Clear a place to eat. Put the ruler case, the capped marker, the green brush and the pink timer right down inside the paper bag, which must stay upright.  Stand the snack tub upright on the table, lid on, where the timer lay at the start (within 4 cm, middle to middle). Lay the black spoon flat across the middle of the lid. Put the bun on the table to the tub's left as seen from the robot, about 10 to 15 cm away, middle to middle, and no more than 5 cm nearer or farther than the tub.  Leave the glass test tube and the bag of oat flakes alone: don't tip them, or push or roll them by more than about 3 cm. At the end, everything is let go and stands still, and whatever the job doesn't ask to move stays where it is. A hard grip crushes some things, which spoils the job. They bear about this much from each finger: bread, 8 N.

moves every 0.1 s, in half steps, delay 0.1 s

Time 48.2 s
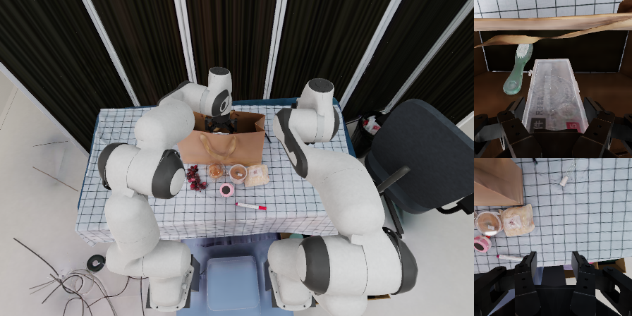C561 R557726385500600500600500497044e554639266 L480756414498598483600501497072e438650322

L517542509
L517540509
L517540509
L517538509
L515534509
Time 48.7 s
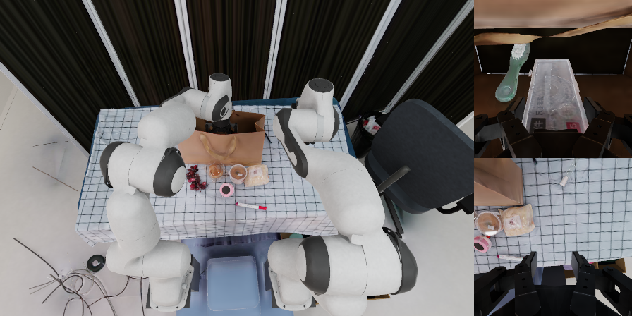C561 R557726385500600500600500497044e554639266 L480762414499598483600501497072e438651323

L515528509
L515528509
L515528509
L515528509
L515526511
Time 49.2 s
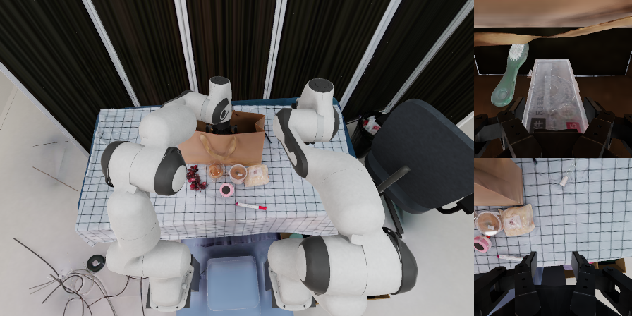C561 R557726385500600500600500497044e554639266 L480764413499598483600501497072e438651324

L515522511
L515518511
L515516511498500498514
L515514511498500498513
L515514511498500498513
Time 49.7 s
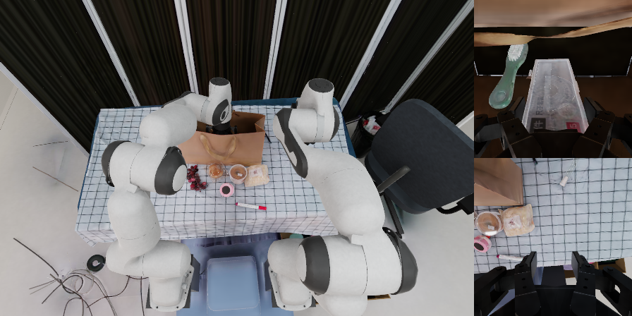C561 R557726385500600500600500497044e554639266 L480766413499598483600501497076e438652325

L515512511498498498509e495514522
L513510513e495514522
L511506513
L505500510
L500498506
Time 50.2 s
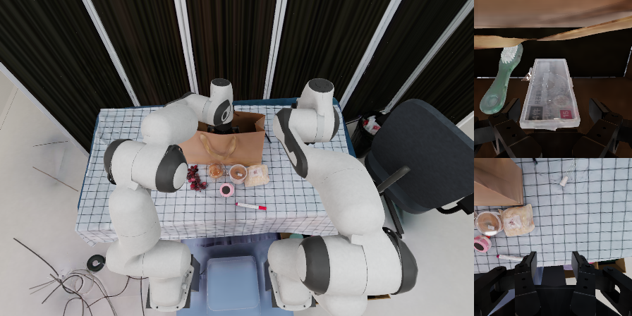C561 R557726385500600500600500497044e554639266 L482768415501598482600499497085e438653327

L496496502
L496494498
L496496496
L498496494
L498498494
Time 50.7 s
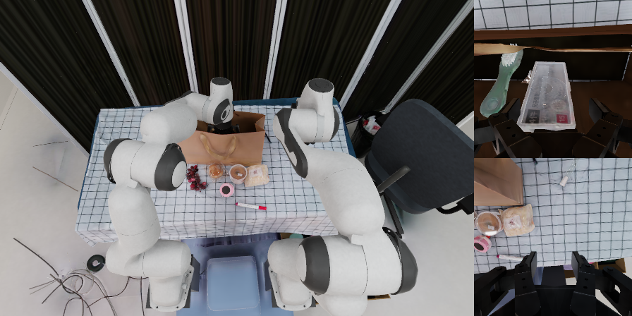C561 R557726385500600500600500497044e554639266 L482767415501598482600499498085e437654328

L498498494
L498498496
L498498496
L498498498
L498498498
L498498498
L498498498
L498498498
L498498498
L498498498
L498498498
L498498498
L498498498
L498498498
L498498498
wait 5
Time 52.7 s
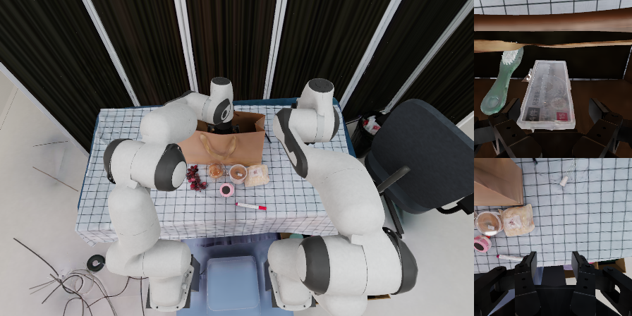C561 R557726385500600500600500497044e554639266 L482767415500598482600500498085e437653327

hold
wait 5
L500470502
L502440500
L502438500
R486508497500504500500 L504420502
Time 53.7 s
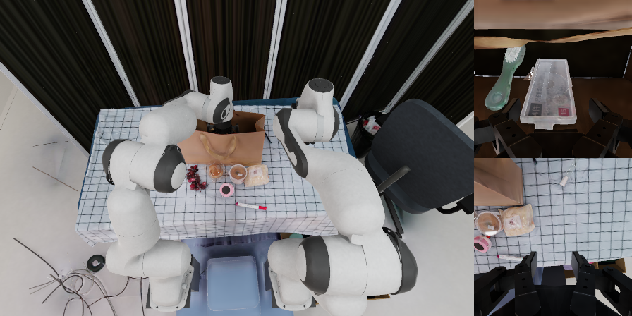C561 R557726385500600500600500497044e554639266 L481763414499598482600501498085e437652325

R474518494500506500500 L508412503
R460528491500510500500 L510406505
R466526492500510500500 L514430505
R452536493502514500508 L518428503496500494500
R440544492504518500508 L520426501495500492500
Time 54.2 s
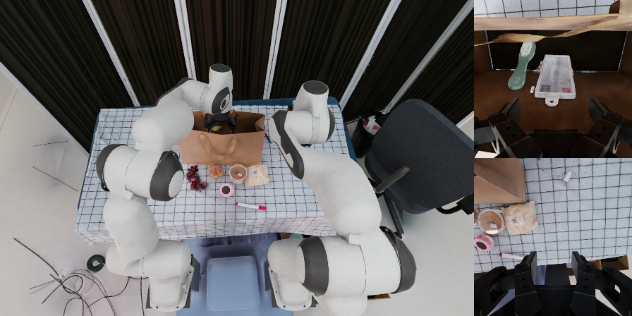C561 R552728383500600498600500494045e553639266 L479747415496599484600504498085e437648319

R426554491504520500508 L522414501495500492500
R438544492504516500500 L524432502495500492500
R436546492504516498506 L522426501495502490500
R432550491504518500505 L522422499495502490500
R422556491504520500505 L520412499495502490500
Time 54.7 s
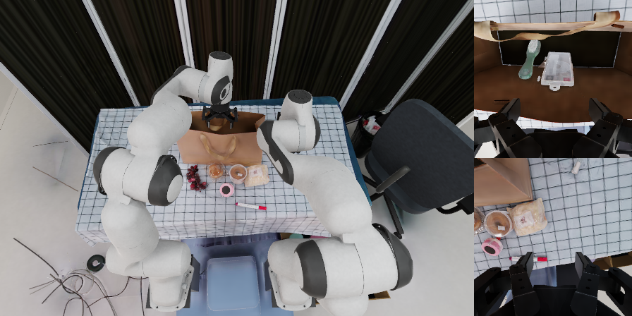C561 R541736380500600498599500484058e552639266 L479734415495599484600505498085e437646316

R438546494504516500500 L520432499495502490500
R436550494502516500505 L499444488497502488500
R432552493504518500505 L480458477497502488500
R422558493504522500505 L458462467499502488500
R436548496502516500500 L464474470499504488500
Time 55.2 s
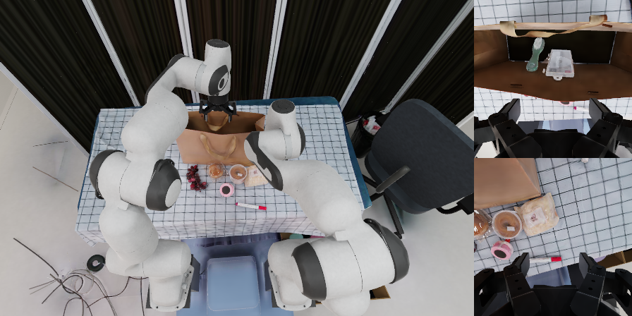C561 R530744378500600499597499475063e551639268 L475723413495599485600505499085e436644311

R434552494502516500506 L453486461499504488500
R430554495502518502506 L447498454501504490500
R420560493504522502505 L435506450503504490500
R436548494502516502500 L455506461503504488500
R432550491502516500505 L453506459503504488500
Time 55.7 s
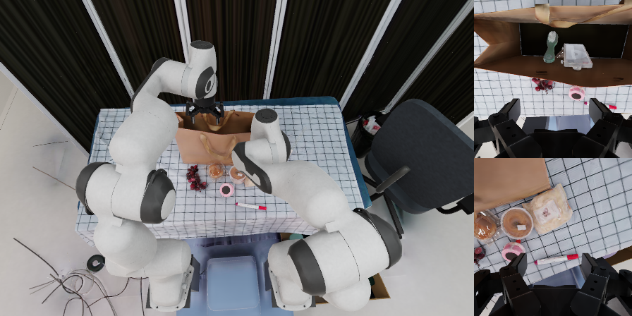C561 R518752375501600499594499466068e549639272 L462721407495599486600505499085e434641301

R428552491502518502505 L449504458505504488500
R418560491504522502505 L441506456507504488500
R434550492502516502500 L458504467505504488500
R433552489502516502505 L454504463507502488500
R428554491502518502505 L452504463507504488500
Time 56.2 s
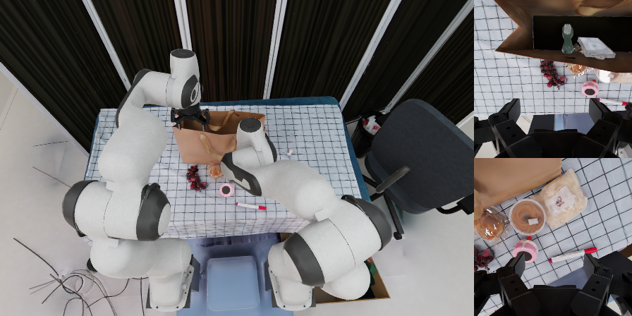C561 R507760373501600499590499457074e547638278 L450721400495599488600505499085e433639290

R418558491502520502505 L443506458507504488500
R432548491502516502500 L458504467507504488500
R432554491502514502506 L454502467507504488500
R432560495502516500506 L452502467509504489500
R426568497502518500506 L442504462509504489500
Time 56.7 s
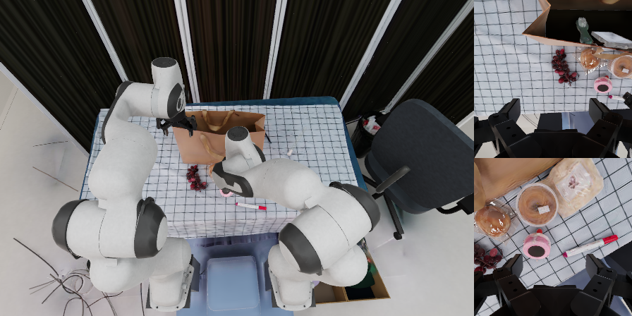C561 R496768370500600499585500448084e544639286 L437722393496599491600504499085e433638281

R440556500502512500500 L460504471507504490500
R450560503502508500500 L456502469507504490500
R459564507502506500500 L452502469509504491500
R463570508504506498500 L440502466511504491500
R468556506 L456502475509504493500
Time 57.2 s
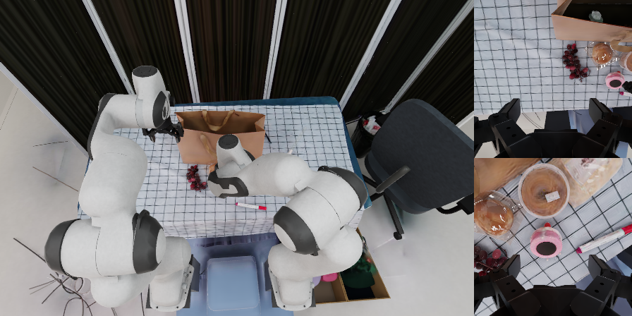C561 R490778368500600499582499443085e542640296 L425722386497600493600503499085e433638272

R472540504 L452500473509504493500
R478522507 L456500475508506495500
R481508509 L453500477508506495500
R483504509 L455500479508506497500
R485504507 L465500484508504497500
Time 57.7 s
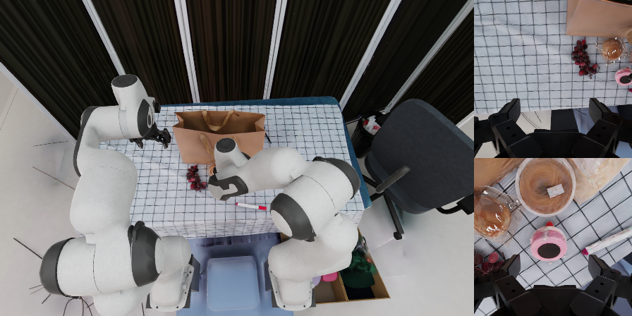C561 R488782368500600499581499442085e541642302 L415723380499600496600501500085e433639266

R488506503 L471498488506506498500
R492506501 L474498492506506498500
R496506502 L478498495506506500500
R500504504 L478498497506506500500
R502502504 L478498497504506500500
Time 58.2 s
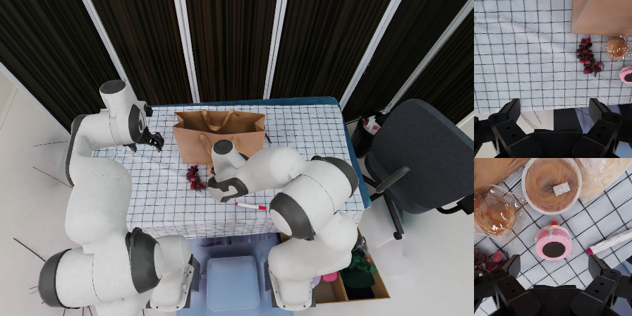C561 R486783369500600500581500442085e541642303 L411723377501600498600499500085e433640262

R504500502 L478496497504506500500
L476496496504506502500
L480496499504506502500
L486496501504506502500
L492496503504506500500
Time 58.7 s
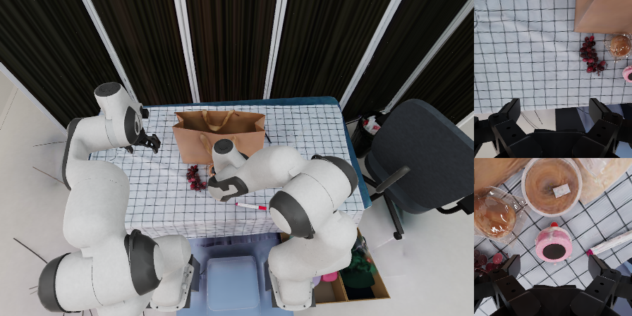C561 R486783369500600500581500442085e541642303 L408723376500600498600500500085e433640261

L494496506504506500500
L494496506504506500500
L494496504
L496498502
hold
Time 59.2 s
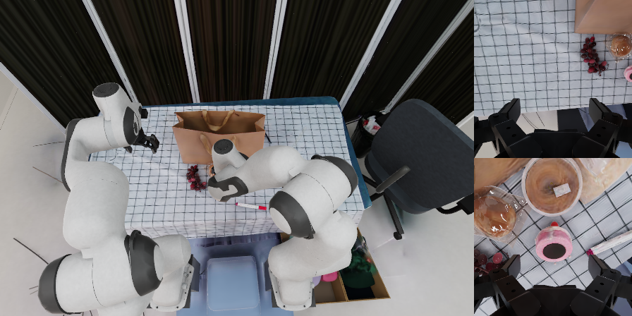C561 R486783369500600500581500442085e541642303 L407723376500600500600500498085e433640261

hold
hold
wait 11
R500528500500494500500
R500556500500490500500
R498560500498490500500
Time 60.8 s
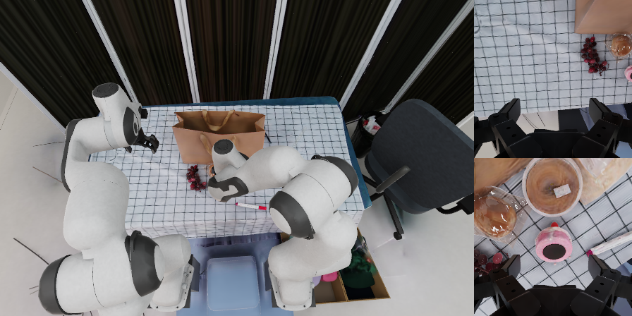C561 R487784369501600502583500444085e540643305 L407723376500600500600500497085e434640261

R492574497496496502500
R486576499
R484574501
R484568501
R482552503
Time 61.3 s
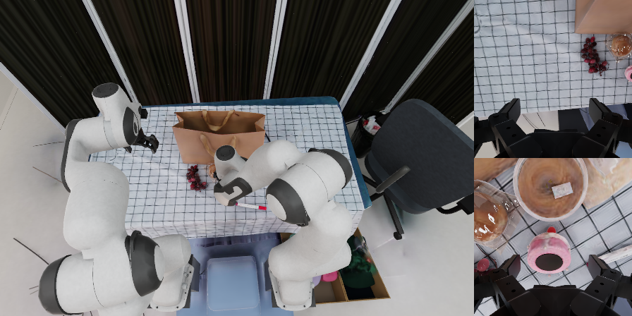C561 R488794368501600501585500447085e539645312 L407723376500600500600500497085e434640261

R482544505
R481538509
R481536509
R483534509
R483532507
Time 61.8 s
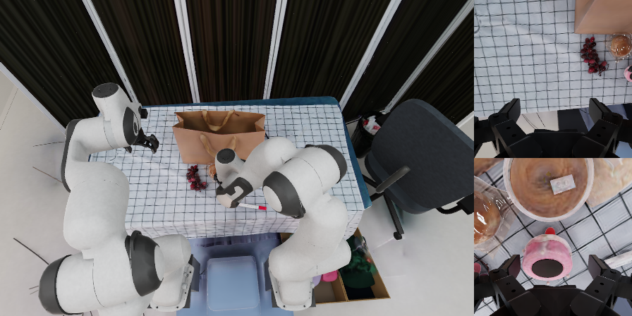C561 R488798368501600501585500447085e538647316 L407723376500600500600500497085e434640261

R483532507
R483528507
R483524507
R483520509
R483516509
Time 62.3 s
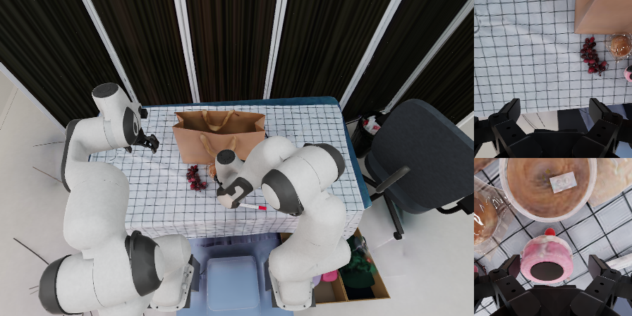C561 R488800368501600501585500447085e538648318 L407723376500600500600500497085e434640261

R485514507
R490510503
R494506502
R496502502
R496500502500500500460
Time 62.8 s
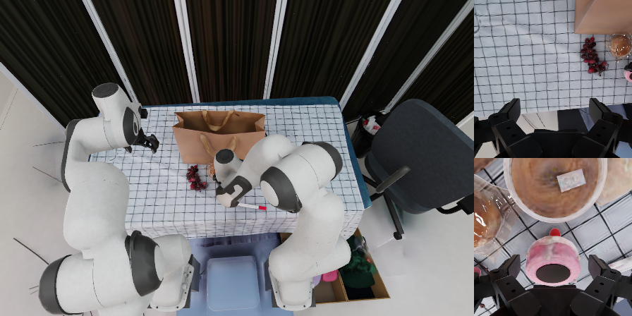C561 R486801369500600500584500446085e537649319 L407723376500600500600500497085e434640261

R496502500500500500460
R496502500500500500460
R496502500498500500460
R498502498498502500460
R498502500498502500460
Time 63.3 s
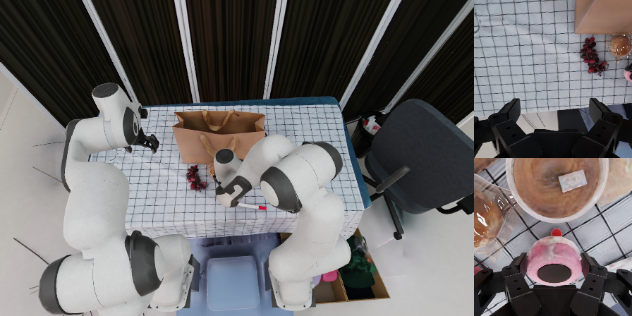C561 R486801369500600500584500446065e537649319 L407723376500600500600500497085e434640261

R498502500498502500460
hold
hold
hold
hold
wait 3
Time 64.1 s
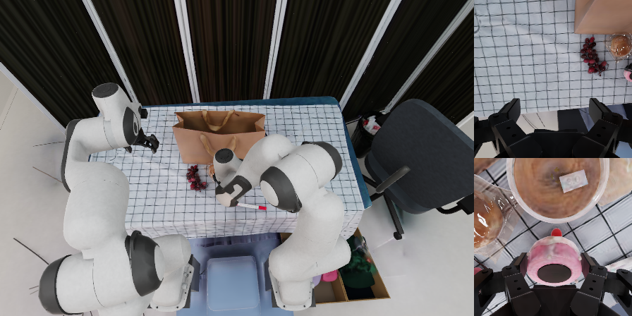C561 R486801369500600500584500445065e537650320 L407723376500600500600500497085e434640261

hold
hold
hold
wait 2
R500466498
R500430498500498500490
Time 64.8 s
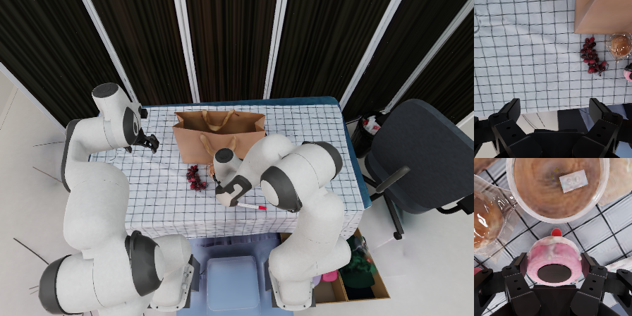C561 R486801369500600499583500445065e538649318 L407723376500600500600500497085e434640261

R500382500502492500490
R508340507506488498490
R518360507510490495490
R524350506513486493490
R524348500512484495490
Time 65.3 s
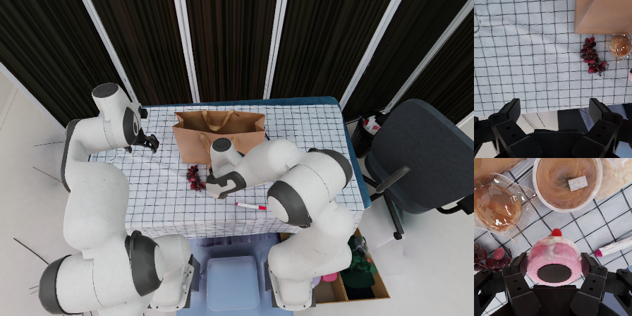C561 R483783370499600497585499448065e540643305 L407723376500600500600500497085e434640261

R522338501510480495490
R520324507512478497490
R515318513512476497490
R511318517512476497490
R510322527512474499490
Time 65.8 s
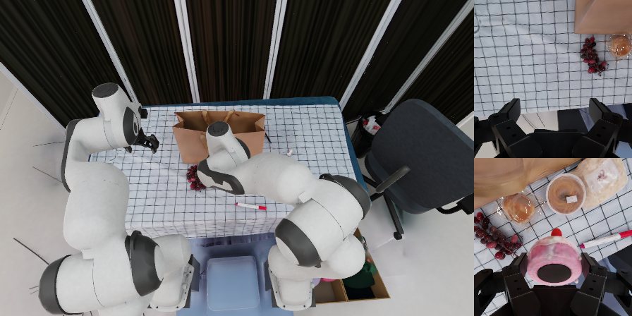C561 R483755372502600500591498459065e543639286 L407723376500600500600500497085e434640261

R508328535510474501490
R503338550508472501490
R500346564508470501490
R498368588508470501490
R499386610508470499490
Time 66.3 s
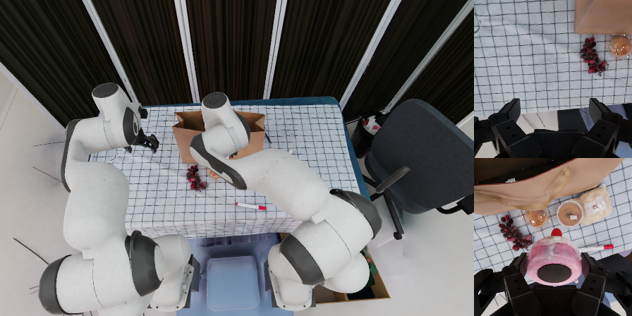C561 R482727382500600505597501475065e544639282 L407723376500600500600500497085e434640261

R500424618506472496490
R498458620504476494490
R498478616504480494490
R498488586502484494490
R501492580504486496490
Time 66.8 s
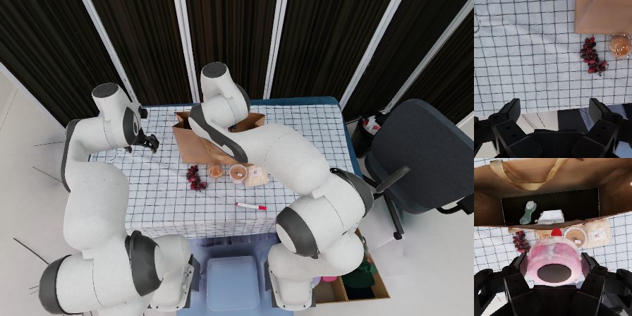C561 R481719402499600507599502488065e544640295 L407723376500600500600500497085e434640261

R502494582506486494490
R504494590508486495490
R505490573508488495490
R504512564506490496490
R504532554506490494490
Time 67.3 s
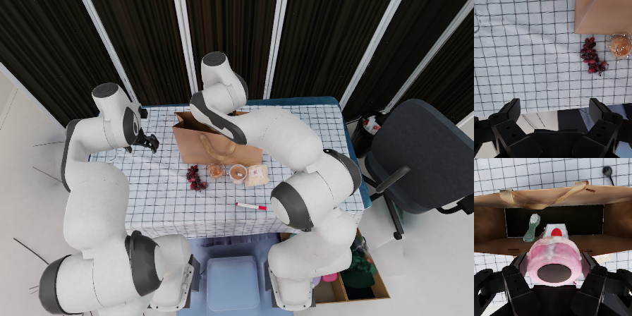C561 R480723415498600507600502493065e542644309 L407723376500600500600500497085e434640261

R505542548508490495490
R503556540510492495490
R504564530510492497490
R507562520510494497490
R511566513510494495490
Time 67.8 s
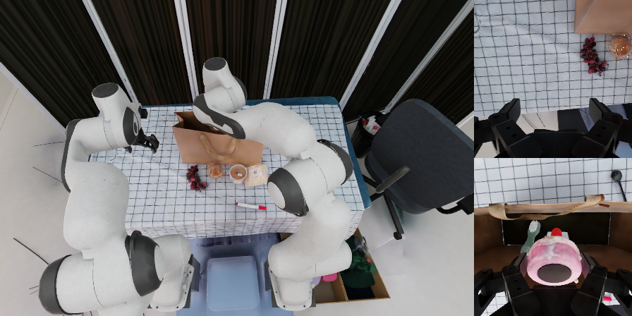C561 R479738421498600506600502495065e541648318 L407723376500600500600500497085e434640261

R513568509510496495490
R511564509510496495490
R511568509510498495490
R509570509510498495490
R508566507512498495490
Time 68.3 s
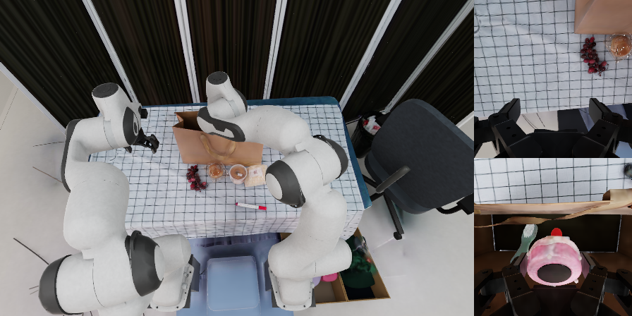C561 R479755422498600505600502497065e541651324 L407723376500600500600500497085e434640261

R507568509512498495490
R505566508510498495490
R505558508510498495490
R505534510510498495490
R505524510512498495490
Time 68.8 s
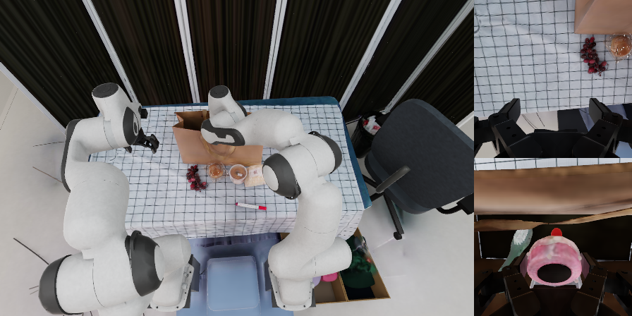C561 R479771422498600505600502497065e540655330 L407723376500600500600500497085e434640261

R505514510512498495490
R507510511512498495490
R507508509512498495490
R507504509512498495490
R505502508512498495490
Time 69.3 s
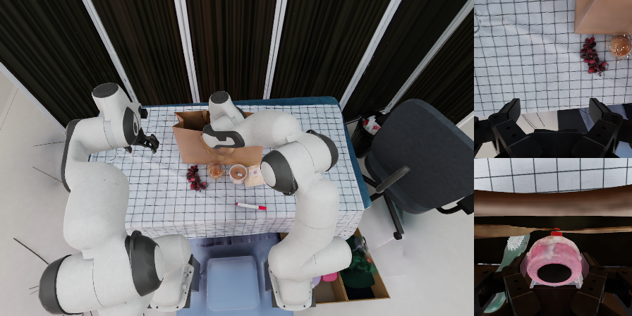C561 R480777423498600505600502497065e539658333 L407723376500600500600500497085e434640261

R505498508510498495490
R505496508510498495490
R505498508510498495490
R505494508510498495490
R504492506510498495490
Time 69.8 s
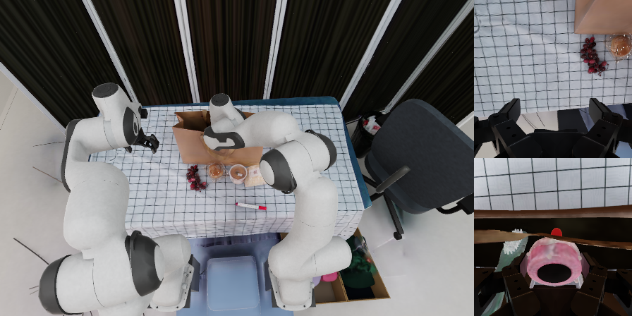C561 R480780423498600506600503496065e539659334 L407723376500600500600500497085e434640261

R506492506510498495490
R506492506510498495490
R506492506510498495490
R506492504508498495516
R506490504508498495516
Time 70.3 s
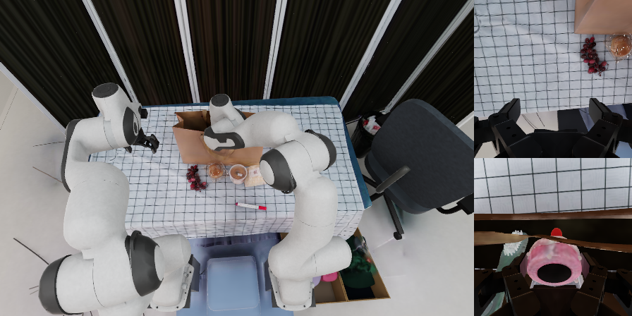C561 R480780423498600506600503496065e539659334 L407723376500600500600500497085e434640261

R506490504508498495516
R506490504508498495512
R504490502508498495500
R502490500506498496500
R502490498504498496500
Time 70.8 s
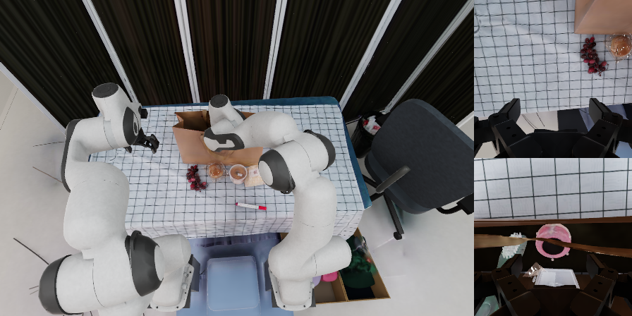C561 R480780424499600509600501497080e538659334 L407723376500600500600500497085e434640261

R504490496
R504490496
R504490496
R504490496
R504492498
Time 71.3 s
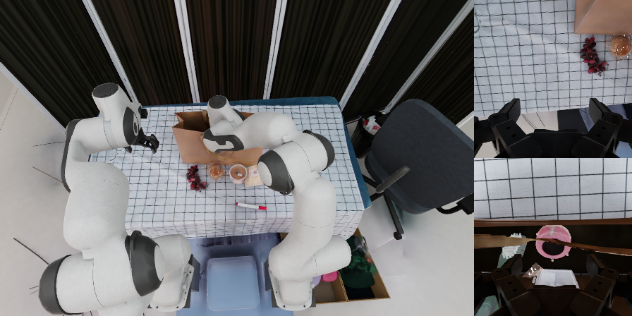C561 R480780424500600510600500497080e537659333 L407723376500600500600500497085e434640261

R504494498
hold
hold
hold
hold
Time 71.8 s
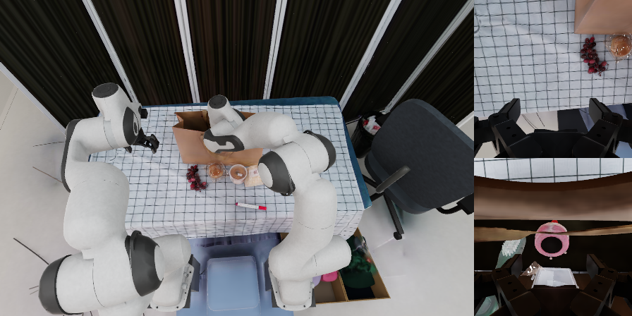C561 R480779424501599510600500497080e538658332 L407723376500600500600500497085e434640261

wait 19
R498472502 L510506499496494500500
R500442500 L520514495492490501500
R500436498 L522516493492490501500
R503416490 L531524490488486499495
R503402482 L535532486486482497495
R503390478 L541538485482478497500
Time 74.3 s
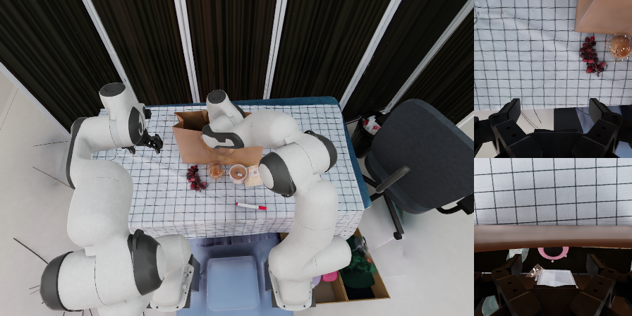C561 R480770427501599512600499496080e538656330 L411725376500600496600501505080e434640262

R506408476 L535532486486482497500
R506408476 L539534487484482497500
R506408476494496502500 L543536485484478495500
R504402476494496502500 L549538481482476495500
R504418476494496502500 L539532485484480495500
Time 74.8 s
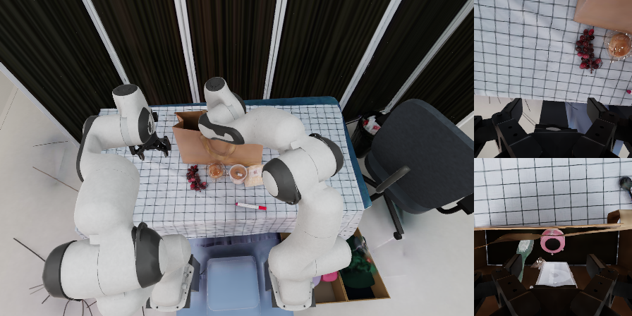C561 R480753427501599513600499496080e539652324 L419731373502599486598500519080e434639267

R502414476494496502500 L541534485484480495494
R502410474494496502500 L543536483482478493494
R502402474494496502500 L549538481480476493494
R502416476494496504500 L541532485484482495500
R508414470494496504500 L543534485484480493500
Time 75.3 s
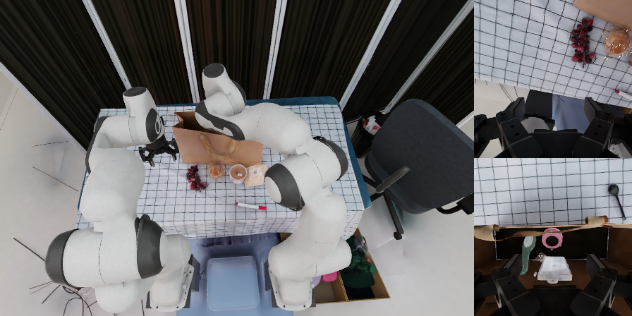C561 R480738427502599513600499496080e540649319 L427737371507597477595500533074e434639271

R514412467494496504500 L547534483484478493500
R519404463494496502500 L553538482483474491500
R514424465494496502500 L543530483484482493500
R533452450492496501500 L543534483484482493493
R552480437492496503500 L547536481485478491493
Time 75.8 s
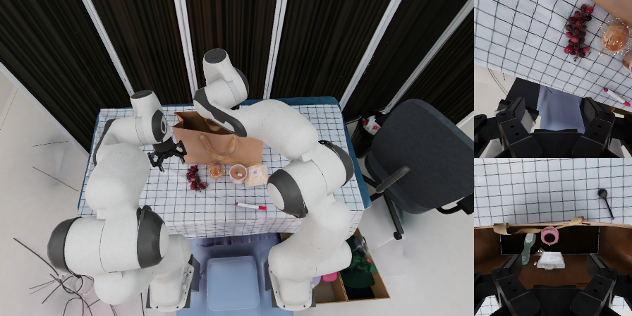C561 R483724426502599513600499495080e542646314 L434743369515594471589500545073e434638276

R573498425490496503500 L553540480483476491494
R567504428492496501500 L543534481486482493500
R571506425494496502500 L544534479487482491500
R571508423496496502500 L547536481487478491500
R578514419496496504500 L551540479485476489500
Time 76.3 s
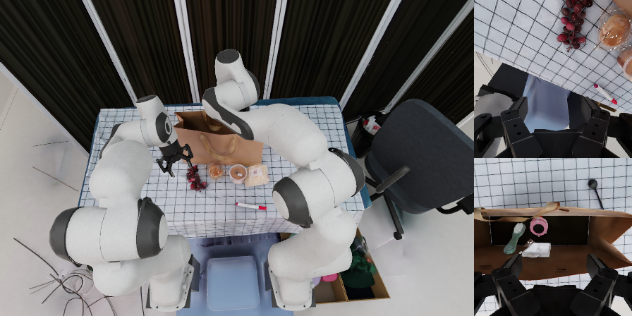C561 R494725419502600508600499496080e545642306 L443748367525590465582500557067e433638281

R565512428 L541534483489480491500
R569512428 L543538483489480491493
R571512427 L545540483489478489493
R577516421498498504500 L551544481489476489494
R565512430 L541538485491480491500
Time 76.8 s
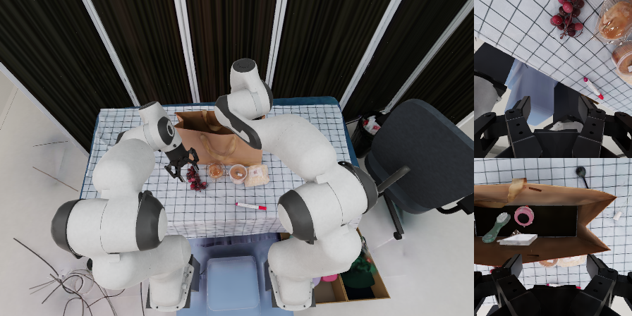C561 R507728410502600506600498496080e547640296 L451753364536585462573500569060e432638285

R567512428 L543540485491480491500
R567512428500496506500 L547540485491478489500
R575516423498496506500 L551544483491476489500
R563512432500498506500 L541538483493480491500
R563512432 L541540483493480491493
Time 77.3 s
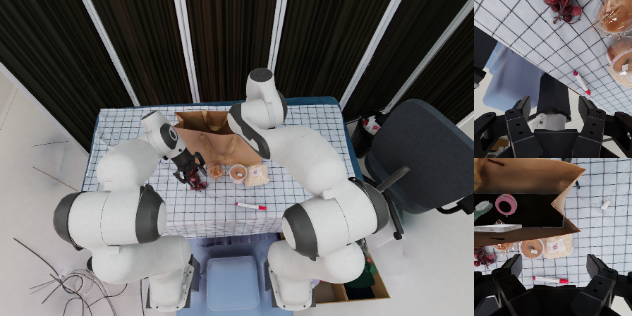C561 R521731402502600504600498496080e549638287 L459759362548579462562500578060e432638289

R565514430500498506500 L545540483491478489493
R571516425498498506500 L549544481491476487493
R559514434500498506500 L539540483493480489500
R561514434500498506500 L539542483493480489500
R561514430500496506500 L543542483493478489500
